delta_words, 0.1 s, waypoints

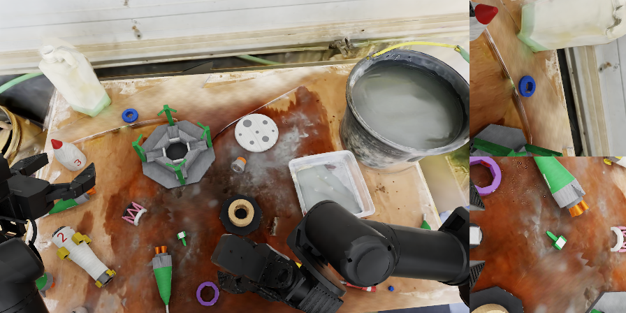R -10 693 85, -45 86 22, 43 0 90, 51. L -365 633 301, 17 57 81, 98 1 -22, 108. Camera 761, 0 90 44, 100 0 0

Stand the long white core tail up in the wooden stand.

R right 8 up 28 near 4 tipnear 1 open 1
